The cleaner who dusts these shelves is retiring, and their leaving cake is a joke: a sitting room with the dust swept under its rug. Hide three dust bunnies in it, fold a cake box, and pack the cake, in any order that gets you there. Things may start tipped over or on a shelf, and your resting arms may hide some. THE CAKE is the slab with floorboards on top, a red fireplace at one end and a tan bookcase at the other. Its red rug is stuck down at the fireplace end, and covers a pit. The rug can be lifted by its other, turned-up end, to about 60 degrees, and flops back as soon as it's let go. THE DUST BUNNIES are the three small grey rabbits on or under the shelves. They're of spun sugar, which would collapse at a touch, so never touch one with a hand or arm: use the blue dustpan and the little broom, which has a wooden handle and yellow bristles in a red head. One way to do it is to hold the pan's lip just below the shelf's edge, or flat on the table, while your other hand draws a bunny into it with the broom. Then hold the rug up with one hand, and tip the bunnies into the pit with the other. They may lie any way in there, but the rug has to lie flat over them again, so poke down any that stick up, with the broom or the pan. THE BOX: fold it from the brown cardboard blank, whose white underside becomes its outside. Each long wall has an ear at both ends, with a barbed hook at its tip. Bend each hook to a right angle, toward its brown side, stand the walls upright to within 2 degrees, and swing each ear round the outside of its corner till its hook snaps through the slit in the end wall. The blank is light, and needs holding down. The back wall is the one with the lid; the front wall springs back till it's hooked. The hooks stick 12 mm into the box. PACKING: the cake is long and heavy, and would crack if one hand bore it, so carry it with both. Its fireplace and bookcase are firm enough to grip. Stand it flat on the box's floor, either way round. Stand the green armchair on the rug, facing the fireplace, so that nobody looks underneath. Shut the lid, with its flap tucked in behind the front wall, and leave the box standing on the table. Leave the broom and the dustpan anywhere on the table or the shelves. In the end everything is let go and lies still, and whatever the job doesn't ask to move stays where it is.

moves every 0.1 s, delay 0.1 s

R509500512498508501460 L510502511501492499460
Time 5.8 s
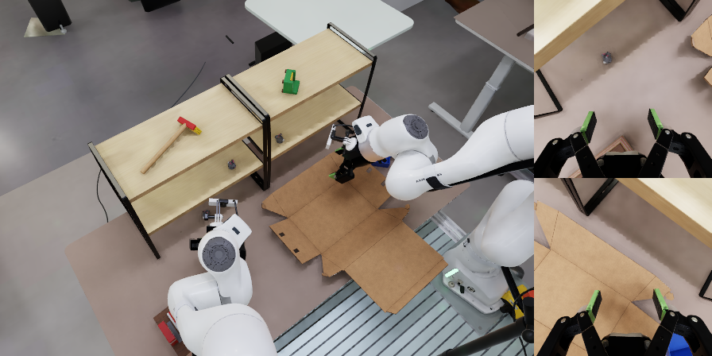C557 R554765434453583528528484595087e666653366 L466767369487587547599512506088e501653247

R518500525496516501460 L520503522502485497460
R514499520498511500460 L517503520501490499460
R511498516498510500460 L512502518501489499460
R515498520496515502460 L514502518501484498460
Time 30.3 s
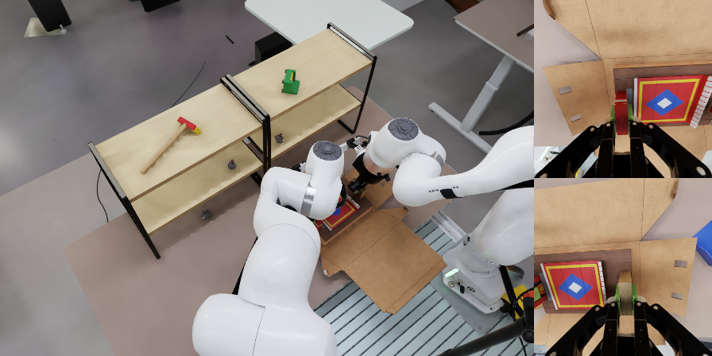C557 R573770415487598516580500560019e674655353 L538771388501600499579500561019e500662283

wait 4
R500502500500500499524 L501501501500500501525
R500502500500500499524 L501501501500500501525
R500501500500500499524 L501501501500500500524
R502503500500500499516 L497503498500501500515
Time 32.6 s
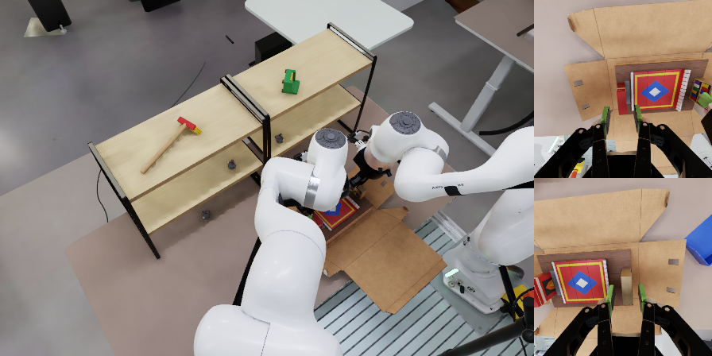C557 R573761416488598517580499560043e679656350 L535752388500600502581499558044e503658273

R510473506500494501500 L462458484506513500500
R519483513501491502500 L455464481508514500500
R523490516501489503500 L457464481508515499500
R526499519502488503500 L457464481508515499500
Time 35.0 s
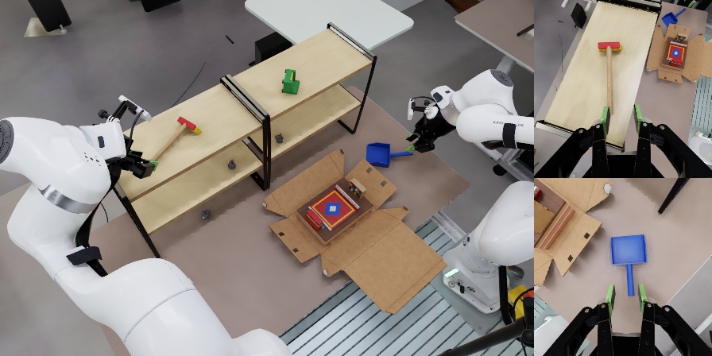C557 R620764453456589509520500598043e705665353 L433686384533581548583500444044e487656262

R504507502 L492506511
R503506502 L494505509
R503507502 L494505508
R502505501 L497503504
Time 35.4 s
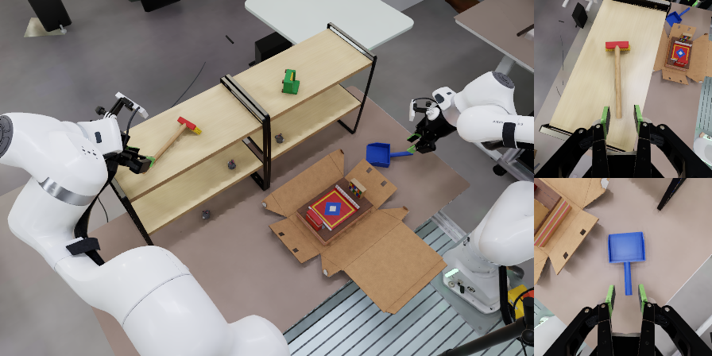C557 R622766454455589509520500598043e705665354 L430688388533581548583500444044e485657266

R501503500
hold
hold
hold
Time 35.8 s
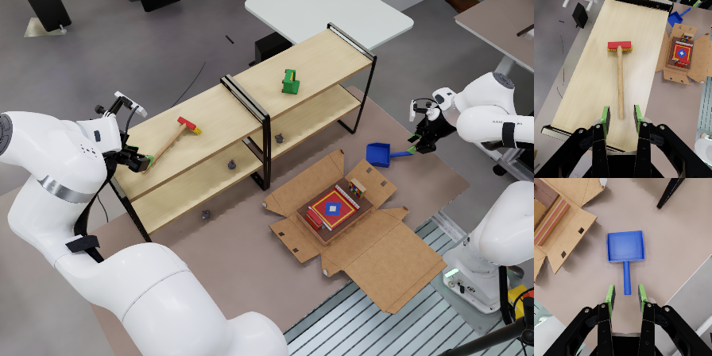C557 R622767454455589509520500598043e705665354 L430688388533581548583500444044e485657267

hold
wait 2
R500508500 L500509501
R499517500 L500517502
R499520501 L499520503
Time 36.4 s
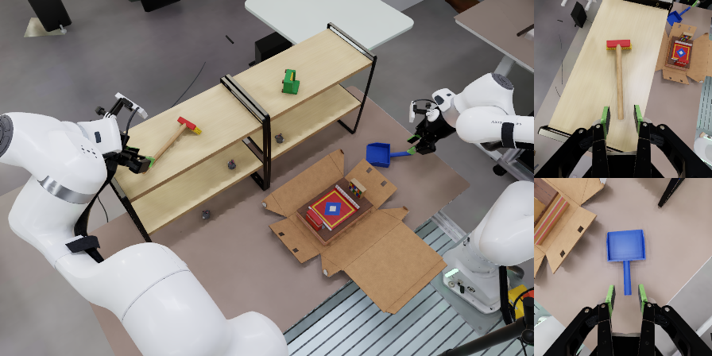C557 R622770454456589509519500598043e704664356 L430691388533582547582499443044e485657267

R498516501 L501516502
R499511500 L501511501
R500511500500499501500 L501511501
R499509500 L501509502
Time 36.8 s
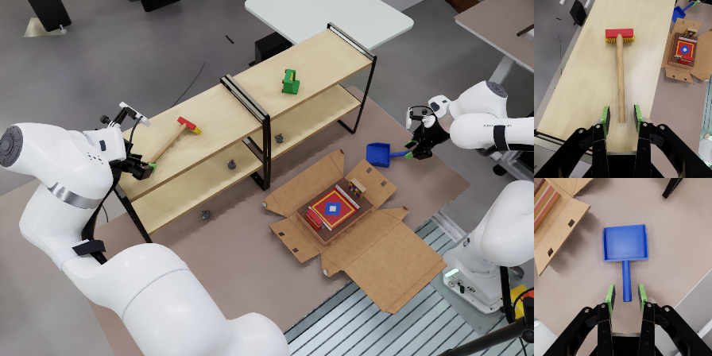C557 R622776454456589509519500598043e702662360 L430697389533582547583499444044e485657267

R499508500 L501508501
R499504500 L501504501
hold
L502499500
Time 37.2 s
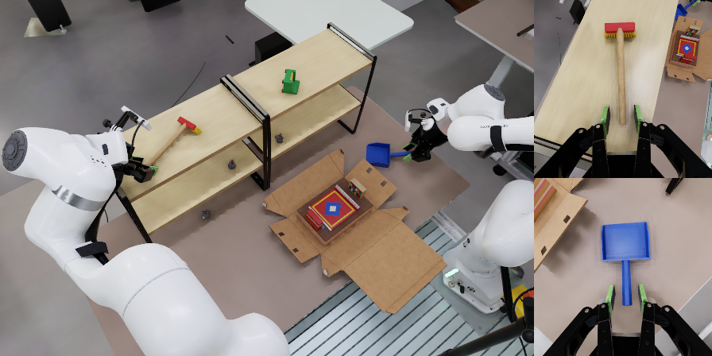C557 R622778454455589509519500598043e701662362 L430699389533582547583499444044e485657267

hold
hold
R499500499500500500460 L501500501501501500460
R500500499500500500460 L501500501501501500460
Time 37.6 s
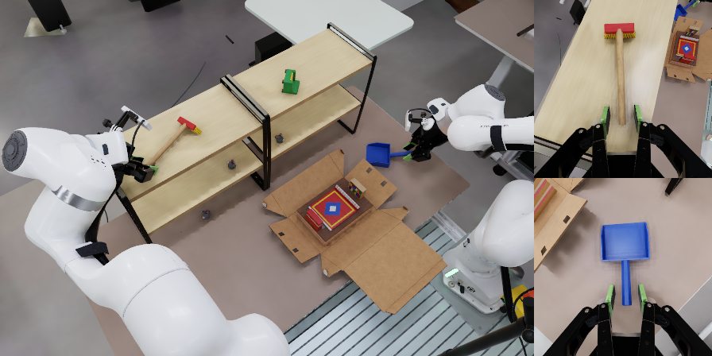C557 R622778454455589509519500598040e701662362 L430699389533581547582499443041e485657267

R500500499500500500460 L500500500500500500460
R500500500500500500470 L500500500500500500470
R500500500500500500480 L500500500500500500480
R500500500500500500484 L500500500500500500488
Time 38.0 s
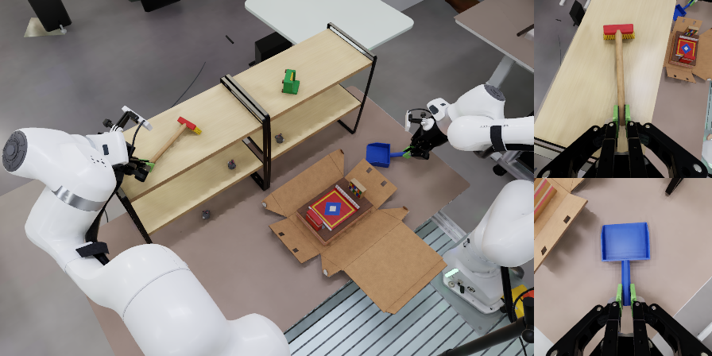C557 R622778454455589509518500598015e702662361 L430699389534581548582500443012e485657267

R500500500500500500484 L500500500500500500489
R500500500500500500484 L500500500500500500489
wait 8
R501482501 L500491500
R502464503 L501482499
R501445502 L504474495
R500443500499501499490 L505473491
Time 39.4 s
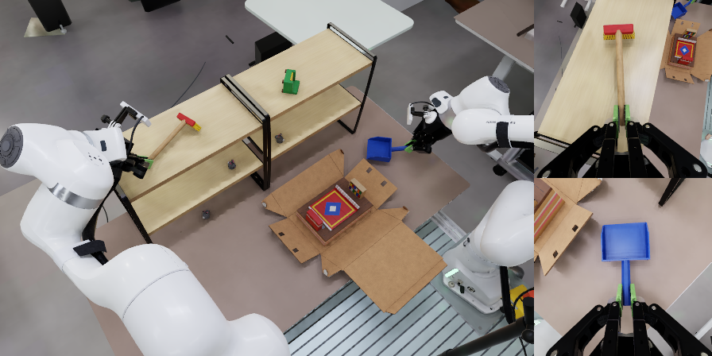C557 R622765456455589509518500598015e703664356 L431693389534581548582500443012e486657264

R482455491499503496490 L516479474499498500490
R467468484499504495490 L525485458498497501490
R457479479499505495490 L533492448499497501490
R459479480499505495490 L532495450499497501490
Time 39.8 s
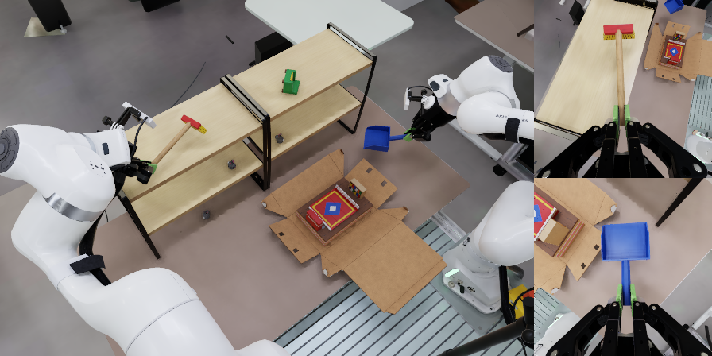C557 R610750450460591510523500597015e703665351 L440685374532582547584499445012e491655251

R459479480499505495490 L531499453499497501490
R457479478498506495490 L530499454499497501490
R455484475498506496490 L526509458499496501490
R454486473499505496490 L521520464499496501490
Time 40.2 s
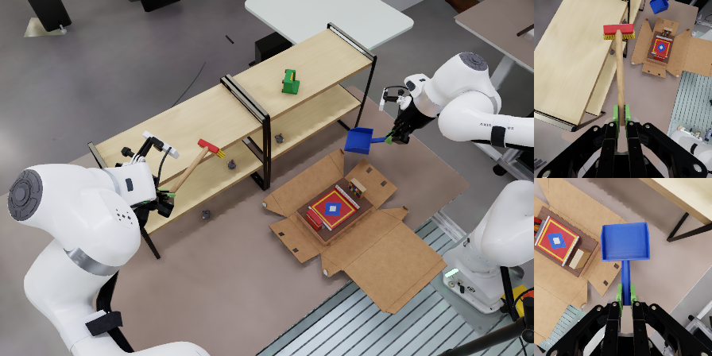C557 R591742440467594510530500595015e697661353 L452684354529583547586499448012e500656229

R453491471500504497490 L514535478498496501490
R454495470500504498490 L509543486498496501490
R454499469499504499490 L504552494498496502490
R454500468500504499490 L502556497498495502490
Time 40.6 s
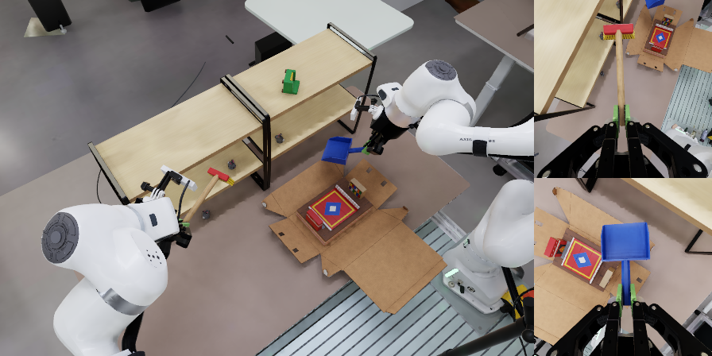C557 R571740426471595511535500594015e688657356 L457702347526585546588499453012e506659218

R454501468500503499490 L501557498498495502490
R453500468500503500490 L500556499498495501490
R454501468500504500490 L501556498498496502490
R454501468500504499490 L501556498498496502490
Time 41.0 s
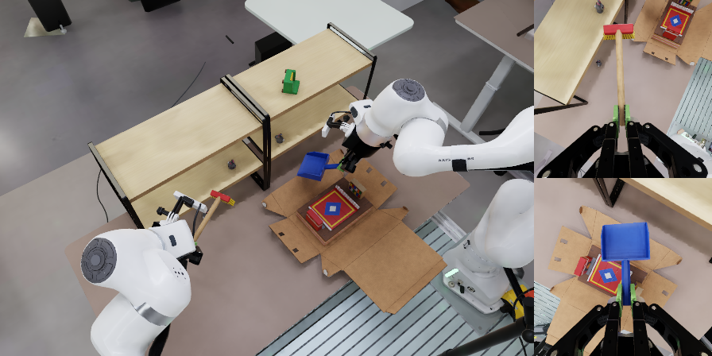C557 R551740412472595512539500592015e676654360 L457726346521588544591499459012e508659217

R454500467500503499490 L501557499498496502490
R453500469501503499490 L500557500498495501490
R455502471501503500490 L500553502499494501490
R456504471501504500490 L501549503499494501490
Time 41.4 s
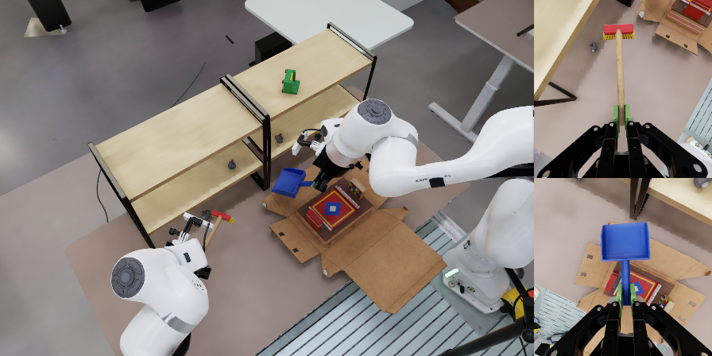C557 R532742397473596512542500591015e662653364 L457750345516589542594499466012e507658221

R457512473501504501490 L502539507500490499490
R457519473502503502490 L503531512501485498490
R460528477503502504490 L503518516502482497490
R464531481503502504490 L503512517502479496490
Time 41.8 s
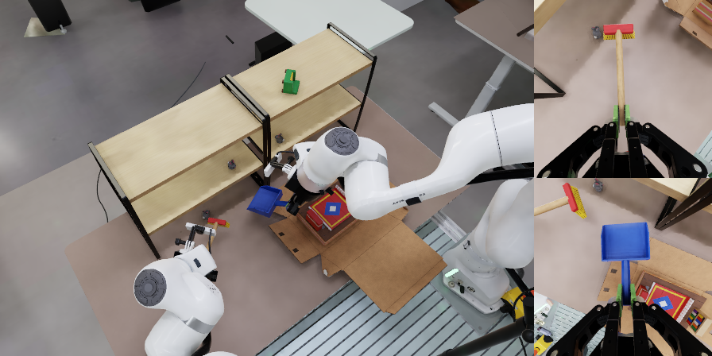C557 R514750385471595515546500589015e647655369 L458764349509589545599496486012e504656228

R469529483503503504490 L502506517502481496490
R471525485503502504490 L503506515502483497490
R477519488503502503490 L502504512502486498490
R481517490502502503490 L502503510502488498490
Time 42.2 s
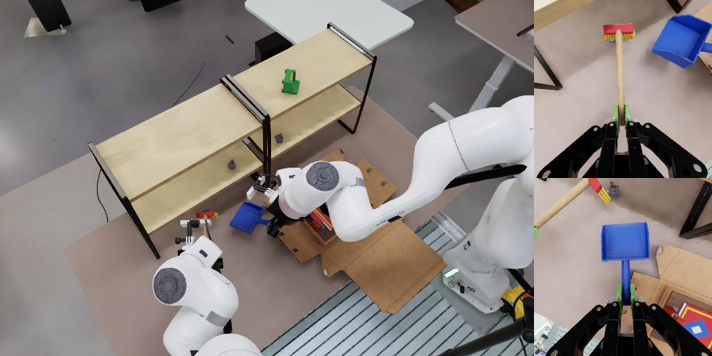C557 R503762377467593518548500588015e635658373 L458766355502587549599492512012e504654234

R484512493502501503490 L502503508501490498490
R486511495502501502490 L501503507501492499490
R488509497 L501502506501493499490
R489507496501501502490 L501502505501494499490
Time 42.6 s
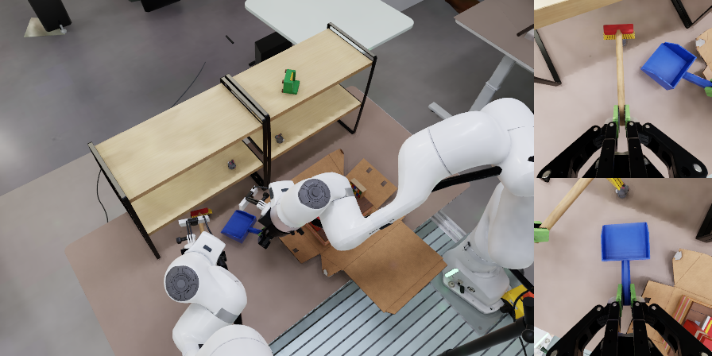C557 R497767373465592520549500587015e628661375 L459767358497587550596489524012e504654238

R492505498 L500502505500495499490
R493505499 L500502504500496499490
R496502500 L500500503
R497499501
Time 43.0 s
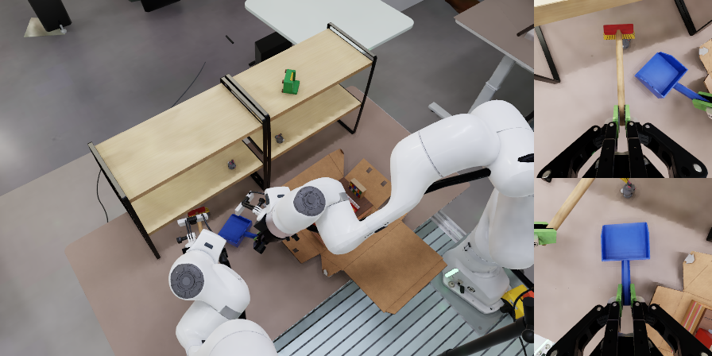C557 R495770372464591520549500587015e625663375 L459768359496587550595488529012e504654239

R500497503
R500498503
R500498502
R500498502
R500498502
R500498503
R500498502
hold
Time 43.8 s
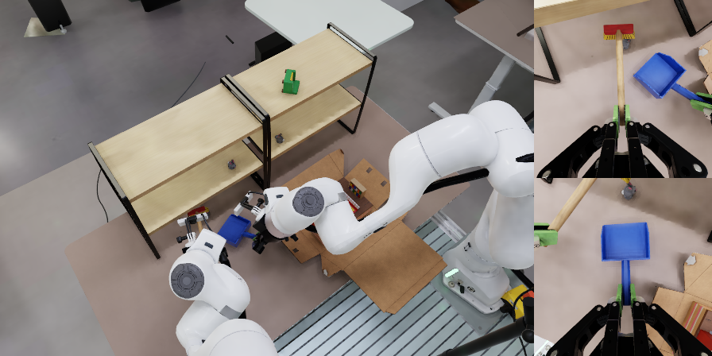C557 R494770372464591520550500587015e624663376 L459767359496587550595487529012e504654240

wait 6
R490505503 L499502510
R480509505 L499504520
R474513506 L499507525
R478511505 L499507520
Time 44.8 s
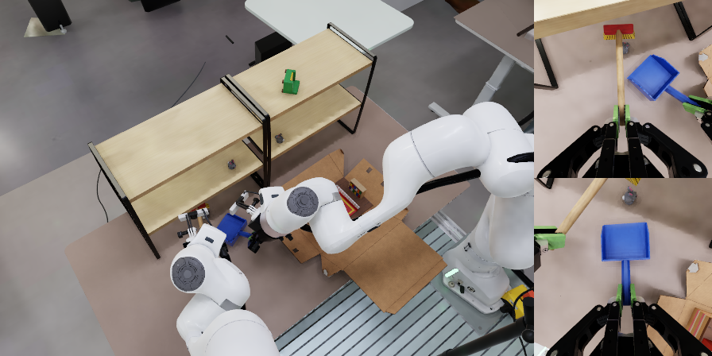C557 R488773374464591521550500587015e620666377 L459769366496587550595488529012e502653245

R485505503 L499504512
R490504502 L499506507500500498490
R492505501 L499509505499500497490
R492506502 L499510504
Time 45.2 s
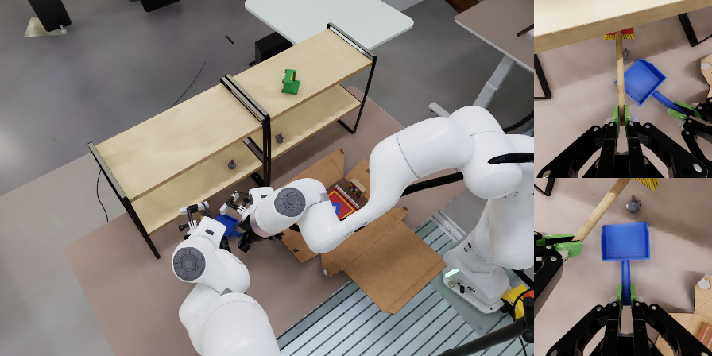C557 R484775375464591521550500587015e615669378 L459772369498587549594486530012e499653252

R494504501 L499505503
R496503501 L499505501499500498490
R497503500 L499507500
R496503500 L499508501499500498490
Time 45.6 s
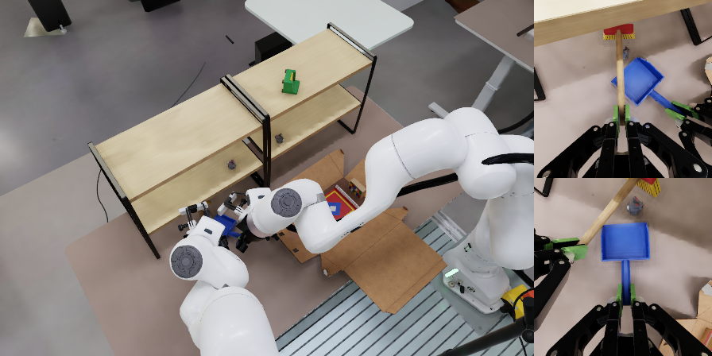C557 R482776376464591521550500587015e613671378 L459774370499588548594484530012e498654255

R495504501 L499507501499500498490
R496503501 L499505500
R497501500 L499503500
hold
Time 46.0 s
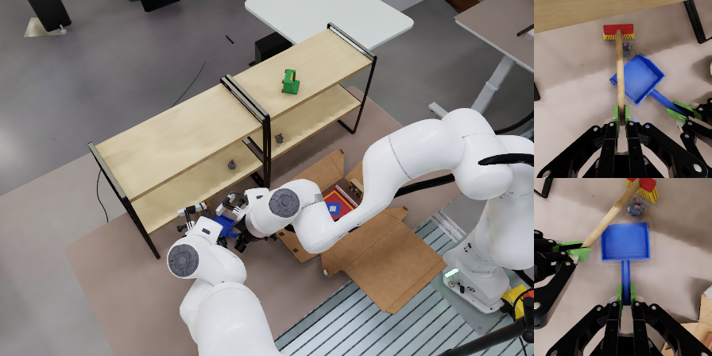C557 R481777376464591521550500587015e613672379 L459776370501588547594483531012e497654257

hold
hold
hold
hold
hold
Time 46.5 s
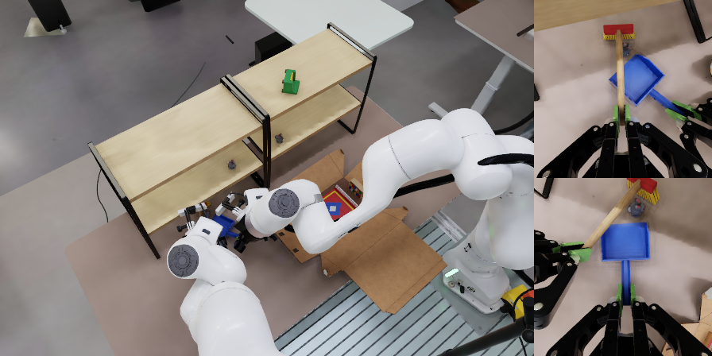C557 R481777376464591521550500587015e612672379 L459776370501588547594483531012e497654257

hold
R500502500
R500503500
R500503500 L502500494
R500503500 L504500489
L506499484
L506498484
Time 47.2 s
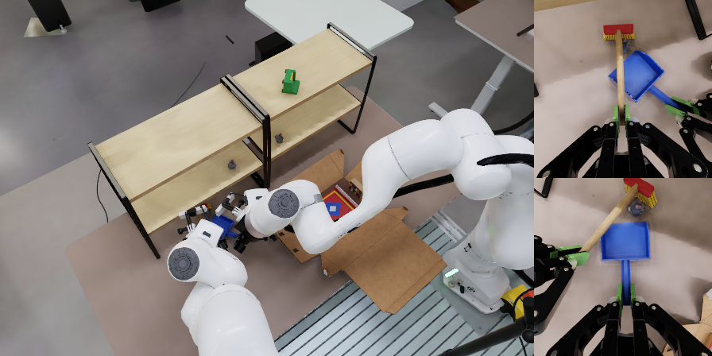C557 R481777376464591521550500587015e612672379 L460776367501588547594483531012e498654254

L505499485
L505500485
L506500485
L507500485
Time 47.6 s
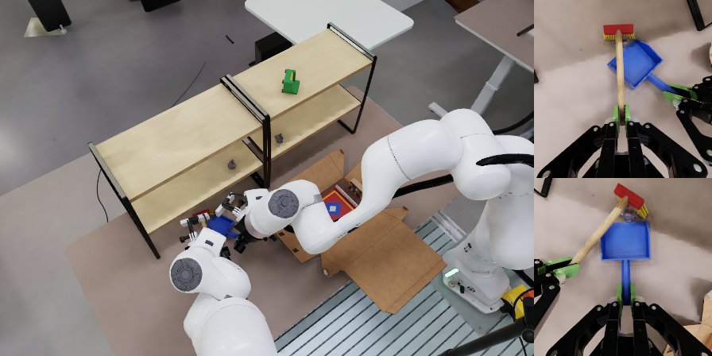C557 R481778376464591521550500587015e612672379 L462777361501588547594483531012e499653248

L507499486
L507499486500500502490
L504500491
L504500491
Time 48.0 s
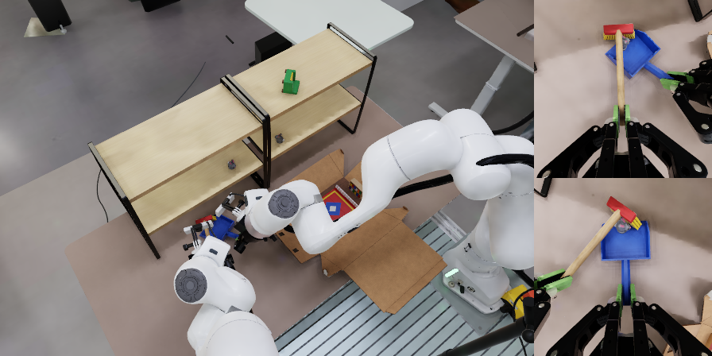C557 R481778376464591521550500587015e612672379 L464776356500588547594484530012e501653243

L503500492
L504499490
L503500493
L502500495500500501490
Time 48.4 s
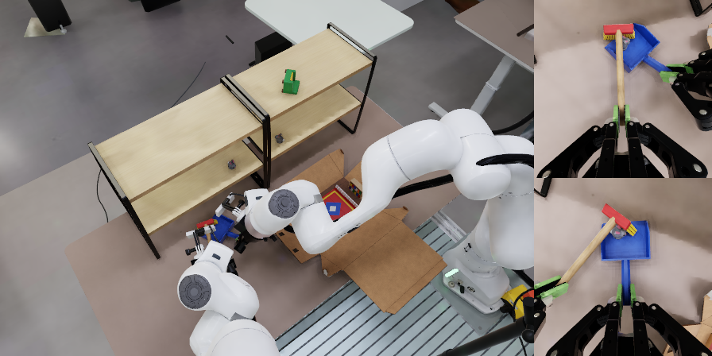C557 R481778376464591521550500587015e612672379 L465776353500588547594484530012e502654240

L503500494
L504499492
L504499491500500501490
L502500495e510501496
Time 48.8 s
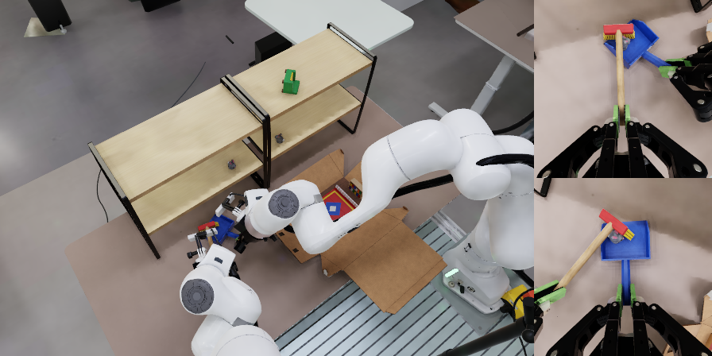C557 R481778376464591521550500587015e612672379 L467776351499588548594485530012e504654238

L500500497e508500500
hold
hold
hold
